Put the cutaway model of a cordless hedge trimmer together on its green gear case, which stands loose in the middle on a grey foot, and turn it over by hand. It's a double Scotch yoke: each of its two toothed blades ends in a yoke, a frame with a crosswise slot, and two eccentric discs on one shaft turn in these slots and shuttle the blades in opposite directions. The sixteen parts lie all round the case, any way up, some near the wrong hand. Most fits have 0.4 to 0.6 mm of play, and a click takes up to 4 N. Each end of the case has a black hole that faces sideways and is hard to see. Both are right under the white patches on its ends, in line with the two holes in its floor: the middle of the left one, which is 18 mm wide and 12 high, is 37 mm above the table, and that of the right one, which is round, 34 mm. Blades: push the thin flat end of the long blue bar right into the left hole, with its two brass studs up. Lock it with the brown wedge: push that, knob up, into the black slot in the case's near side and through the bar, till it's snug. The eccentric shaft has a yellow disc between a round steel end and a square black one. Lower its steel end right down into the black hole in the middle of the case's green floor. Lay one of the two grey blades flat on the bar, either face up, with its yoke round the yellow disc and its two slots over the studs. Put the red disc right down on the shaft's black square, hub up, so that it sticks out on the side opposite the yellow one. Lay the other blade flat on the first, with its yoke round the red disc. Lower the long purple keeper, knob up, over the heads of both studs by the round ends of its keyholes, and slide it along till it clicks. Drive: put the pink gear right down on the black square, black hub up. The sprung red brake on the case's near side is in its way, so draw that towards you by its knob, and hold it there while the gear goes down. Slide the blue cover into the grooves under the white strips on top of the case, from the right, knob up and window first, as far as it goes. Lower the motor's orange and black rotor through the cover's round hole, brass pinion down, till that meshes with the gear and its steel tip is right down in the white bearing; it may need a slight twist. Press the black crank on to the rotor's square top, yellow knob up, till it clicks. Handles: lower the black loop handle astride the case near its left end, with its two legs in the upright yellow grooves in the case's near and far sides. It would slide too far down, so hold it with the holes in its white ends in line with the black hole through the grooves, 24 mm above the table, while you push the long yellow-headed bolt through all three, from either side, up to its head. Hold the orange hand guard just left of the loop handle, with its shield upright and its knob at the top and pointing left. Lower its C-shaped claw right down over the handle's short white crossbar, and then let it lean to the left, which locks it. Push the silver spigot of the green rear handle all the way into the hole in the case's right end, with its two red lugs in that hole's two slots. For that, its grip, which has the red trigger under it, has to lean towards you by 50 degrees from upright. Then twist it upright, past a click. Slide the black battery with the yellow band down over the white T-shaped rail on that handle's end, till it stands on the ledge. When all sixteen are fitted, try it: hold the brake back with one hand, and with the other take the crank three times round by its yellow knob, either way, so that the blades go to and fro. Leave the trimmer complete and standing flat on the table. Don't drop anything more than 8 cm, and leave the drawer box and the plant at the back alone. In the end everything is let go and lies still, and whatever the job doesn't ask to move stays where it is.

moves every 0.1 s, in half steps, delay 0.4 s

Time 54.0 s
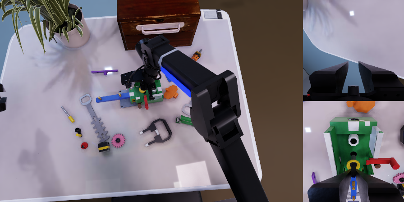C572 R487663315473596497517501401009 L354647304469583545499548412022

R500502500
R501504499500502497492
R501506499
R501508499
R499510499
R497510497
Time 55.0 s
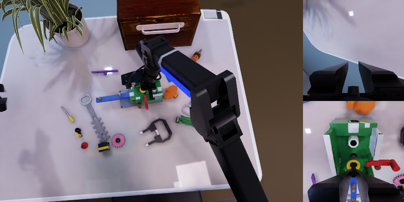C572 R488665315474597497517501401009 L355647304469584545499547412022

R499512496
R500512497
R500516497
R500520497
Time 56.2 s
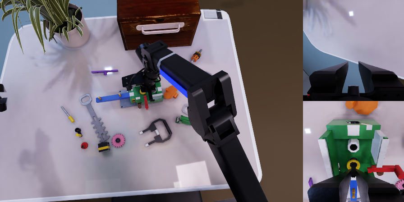C572 R487670315474596497516501401009 L355647304469584545499547412022

R504508496
R504508496
R503508497
R503508494
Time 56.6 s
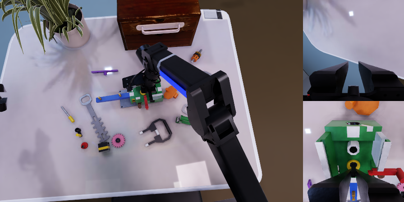C572 R487671315474596497516501401009 L355647304469584545499547412022

R504508496
R503506497
R500500500
R500500500500500500492
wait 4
R500500500500500500517
R500500500500500500517
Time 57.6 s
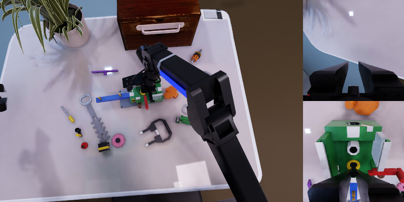C572 R487671315474596497516501401009 L355647304469584545499547412022

R506480500500500500514
R508456503
R539450512507488499500
R569454520511474495500
R611492522516456488500
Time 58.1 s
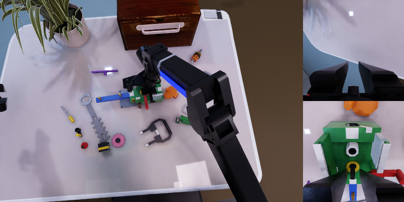C572 R488672314474597496516500401025 L355647304469584545499547412022

R635520518519442485500
R644532507517434484500
R641528501517430484500
R636520487515428483500
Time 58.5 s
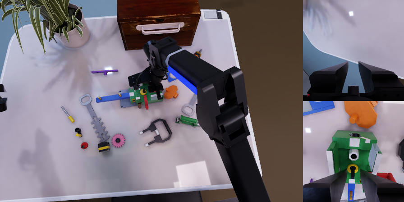C572 R497666316477597497526503403025 L355647304469584545499547412022

R635520477512426483500
R611534475509436486500
R588550477506446489500
R541532489503468494500
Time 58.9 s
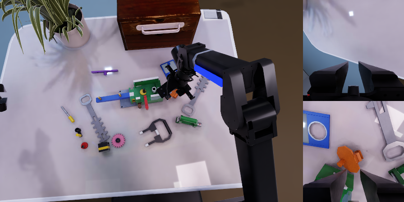C572 R530674314490599498564505423025 L355647304469584545499547412022

R514508500503484497500
R496494504503494500500
R494492503
R496492501
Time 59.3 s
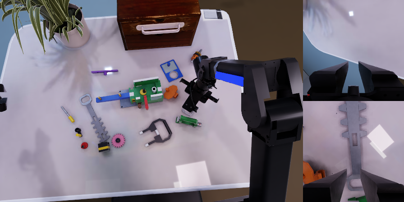C572 R548682309497600498584501445025 L355647304469584545499547412022

R496492501
R496492501
R497494500
hold
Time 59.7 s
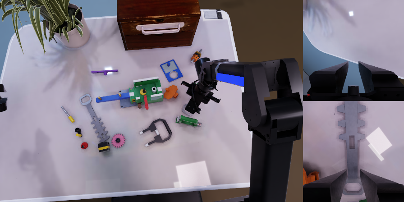C572 R549683309498600499586501449025 L355647304469584545499547412022

hold
hold
hold
R500510503500500500517
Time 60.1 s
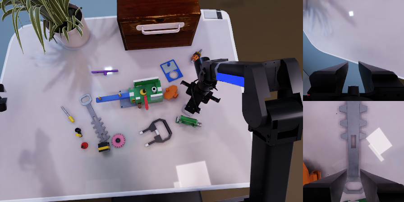C572 R549682309498600499586502449025 L355647304469584545499547412022

R501520501499500501517
R501526501499500501510
R501522499
R499518501
R500518503
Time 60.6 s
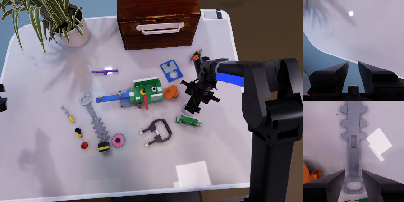C572 R549683310498600499586502449041 L355647304469584545499547412022

R500522500
R500522500
R500518500
R499512501
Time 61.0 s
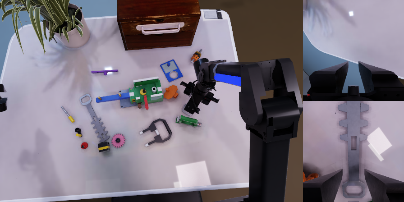C572 R549686310498600499586501449042 L355647304469584545499547412022

R499508501
R500506500
R500506500
R500506500
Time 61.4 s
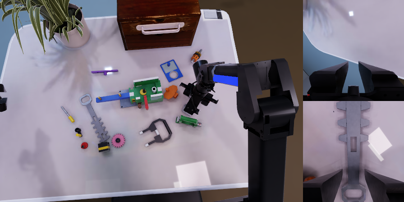C572 R549688310498600499586501449042 L355647304469584545499547412022

R500504500
hold
hold
hold
hold
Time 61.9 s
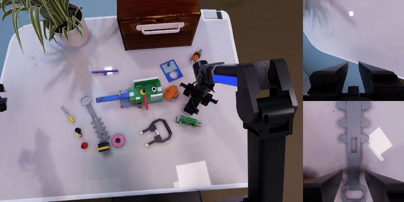C572 R549689310497600499586502449042 L355647304469584545499547412022

R501500499500500500468 L500500500500500500514
R501500499500500500468 L500500500500500500514
R501480499500500500480 L529496522501530510508
R500458497500500500490 L558492544504562519500
R502442490494524505490 L586484562508586529500
R505440485486548511490 L594474568513594534500
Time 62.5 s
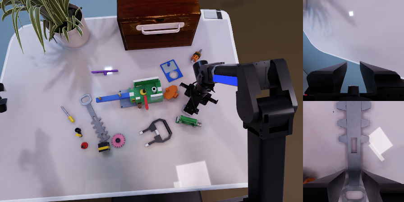C572 R549689310497600499586502449021 L355647304469584545499547412035

R508448473476572515490 L594468562517594542500
R508450471470586515490 L596468555519592543500
R505444470468592513490 L598464548523590547500
R502442470466592513490 L602462544525590547500
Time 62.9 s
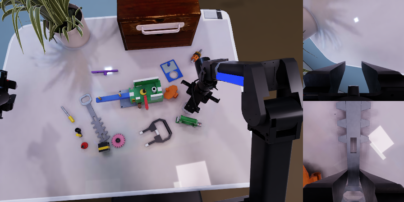C572 R549682309495600498582503443022 L365647310478580556464547419036

R499438470463592510490 L605460539528588550500
R498436472460592510490 L605458533532586552500
R497432473457590507490 L605456524537584553500
R495430474456588506490 L606456519539582554500
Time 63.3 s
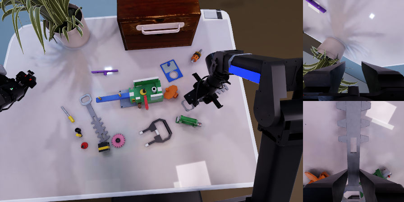C572 R549673304482597486544495410022 L382644319495570571418538457036

R494426476453588506490 L607454512542580554500
R492424477452588504490 L609452505545578554500
R492424480449586504490 L609454499551576554500
R488426481448584503490 L610456498554574554500
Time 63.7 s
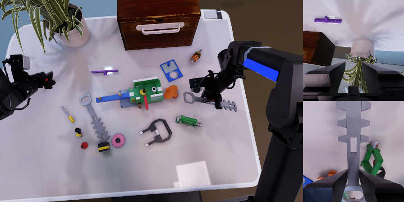C572 R548660300466591476485469406022 L402638325517557581402508515036

R481438482445582503490 L615464499556572554500
R476450484442580503490 L619468501559570551500
R468468486438578501490 L623480502564568550500
R465478486435576501490 L624492501564564547500
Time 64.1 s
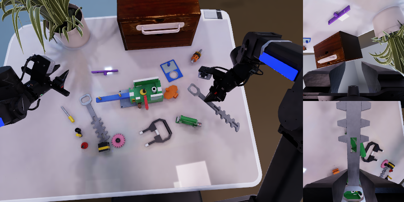C572 R546647298450582472443445440022 L421632325539543581422468554036

R461486485432574501490 L627492498568562546500
R464492485429572501490 L629490494572560545500
R465492489426570501490 L629494483575558542500
R468490492426566501490 L627498474577556538500
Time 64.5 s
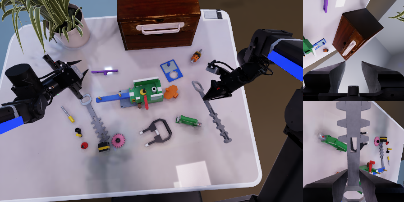C572 R542641298436572471426432495022 L443629326559530575463428559036

R469488493425564502490 L626498464580554535500
R470488495422562502490 L622498457583552532500
R472488496419558502490 L620500447584548528500
R475488496418556503490 L616502440586548524500
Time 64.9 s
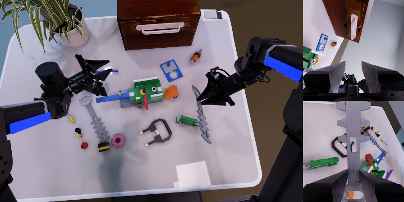C572 R536641296424559472437444553022 L467629324578518561501404526036

R476488498415554506490 L612506433589546521500
R479488498412552506490 L610506427590544517500
R483486499415546506490 L604510418593542511500
R484486501416542507490 L599510412593540508500
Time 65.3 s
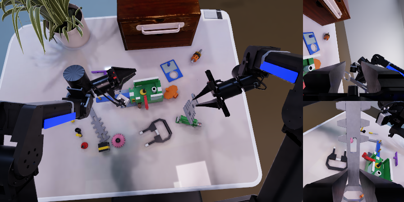C572 R533641296415547476460473588022 L486629318590508544518404480036

R490490501446526507490 L599508421581534504500
R496494498473512503490 L601506432568528499500
R499494499490504501490 L563504459540516498500
R500494497494502500490 L525502480517506501500
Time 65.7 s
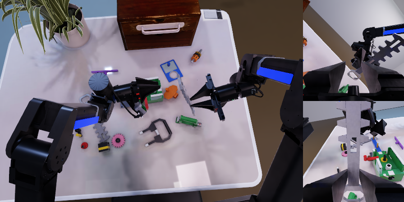C572 R530641295407532483492526596022 L509632303598498517512437423036

R499494496
R500494497 L493500501
R499494499
R500496500
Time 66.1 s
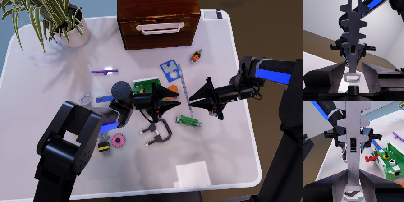C572 R530641295406529485496535593022 L522633294600495504501462408036

hold
hold
hold
hold
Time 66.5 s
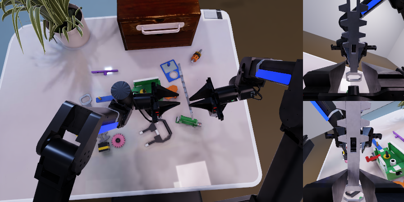C572 R530640295405529485497536593022 L521633294600495505502462407036

L513500499500504500500
L523500501500506500500
L525500501501506499500
L519506496
L516508496
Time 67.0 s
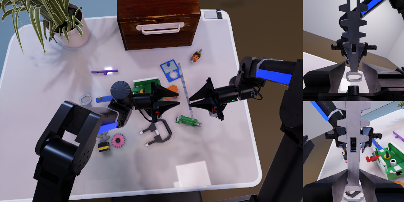C572 R530640295405529485497537593022 L521633295600495504502462407036

L516506499
L517506501
L518506499
L520506498
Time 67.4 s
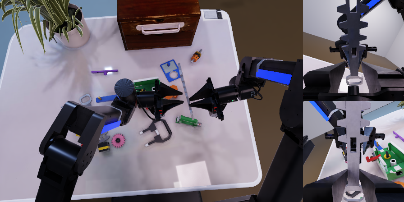C572 R530640295405529485497537593022 L525632295600494502500464407036

L511506500
L506506500
L503506500
L501506501
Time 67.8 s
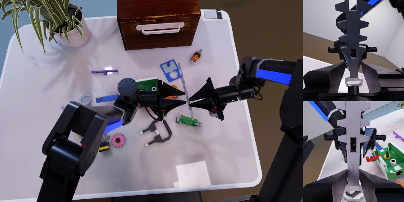C572 R530640295405529485497537593022 L527632295600495501499463407036

L501506501
L503506500
L501504501
hold
hold
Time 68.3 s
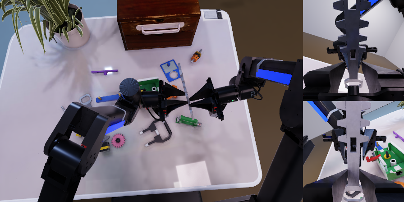C572 R530640295405529485497537593022 L528632295600495501499463407036

L501500499500500500475
L500500500500500500475
L500500500500500500485
L500500503499500501490
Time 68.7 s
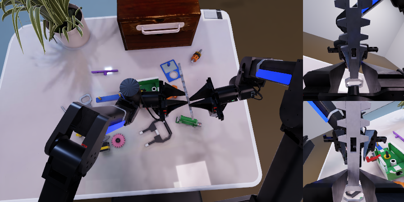C572 R530640295405529485497537593022 L528633295600495501499463407036

L501500501499500501490
L501502501499500501490
hold
hold
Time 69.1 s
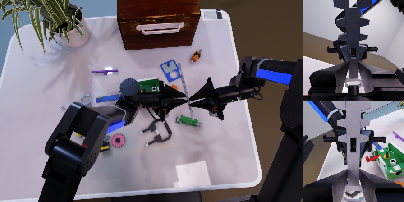C572 R530640295405529485497537593022 L528633295600495501499463407022

hold
hold
R499500499500500500517
R500500500500500500517
R518494502500500500513 L495500535472490505490
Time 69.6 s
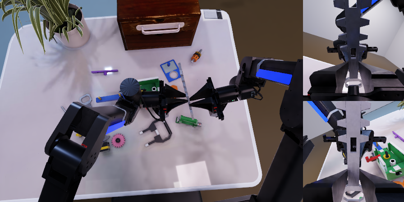C572 R530640295405529485497537593022 L528633295600495501499463407022

R538490505 L488498566447482508490
R557490502512494489500 L480502590423472512490
R568490491520488481500 L464512608413460516490
R561494492544482465500 L460514592410462513490
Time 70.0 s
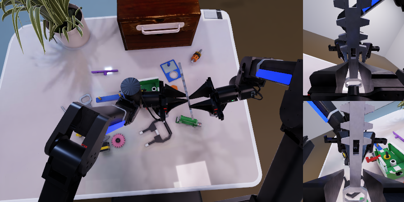C572 R530639295405528485497537593037 L529634296600497503501458409022

R554498493558478451500 L461514578411462510490
R554504507565482441500 L454514565411460510490
R562510522566488438500 L447516558411458510490
R571500540567498437500 L439518546413454510490
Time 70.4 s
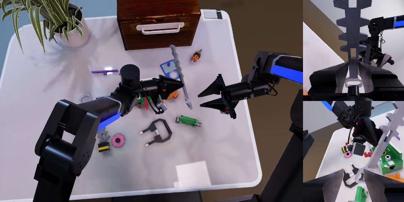C572 R540637296408537485496529596038 L524635312597510520521425437022

R578490553568504436500 L434522535415452509490
R584470563568510436500 L429534520418450509490
R587456569568516436500 L425542513418448509490
R587436566567522443500 L418552503420444512490
